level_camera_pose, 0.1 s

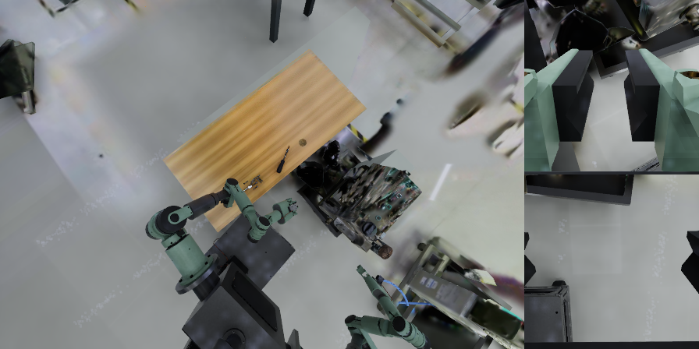R 563 1052 -393, 17 97 19, 72 1 -69, 75. L 183 1030 -32, 54 82 19, 33 0 -94, 18. Camera 1191, 0 99 14, 100 0 0
R641763152517597519572501431075 L546757242554582519533500406018

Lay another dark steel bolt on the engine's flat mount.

L545759246554581521536500407019
